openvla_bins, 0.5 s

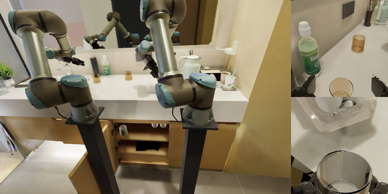R 140 -154 1175, 62 78 8, 52 -49 70, 73. L -580 -313 1346, 83 22 52, 39 44 -81, 88. Camera 574, -6 -86 -50

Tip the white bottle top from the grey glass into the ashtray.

192 121 103 187 100 191 96 128 128 128 128 128 128 254
